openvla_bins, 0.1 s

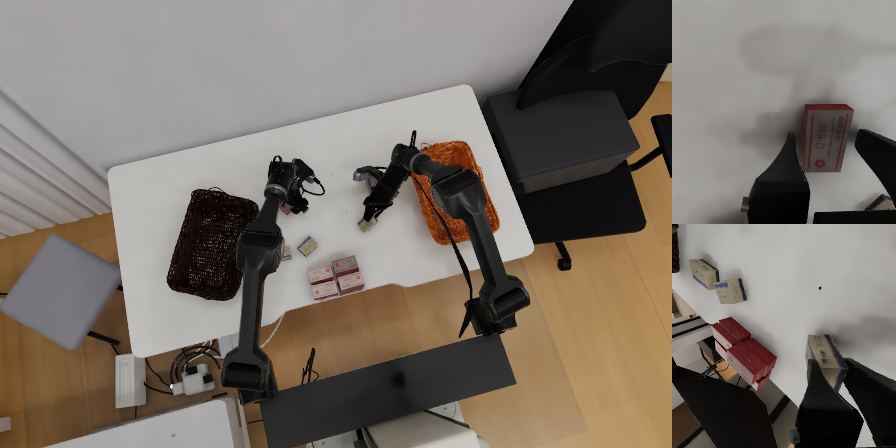R 101 -25 1450, -39 71 59, 64 -25 73, 25. L -135 -65 1497, 1 31 95, 71 67 -23, 62. Camera 1428, 0 -29 -96

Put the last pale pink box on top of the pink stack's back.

128 128 128 128 129 130 102 128 128 128 128 128 128 52
